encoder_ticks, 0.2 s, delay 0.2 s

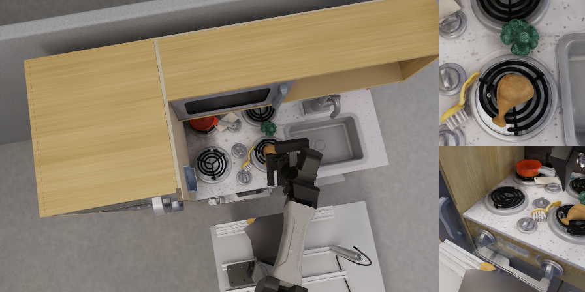R joints -28 85 67 -46 -16 -22, 296 -123 141, 50 4 -86, -3 -100 -7, 74. Camera 233 85 1274, 16 -3 -99, -18 -98 0
1728,3019,2811,1529,1867,1800,74

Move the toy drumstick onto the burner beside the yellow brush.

1728,3015,2819,1529,1873,1800,74
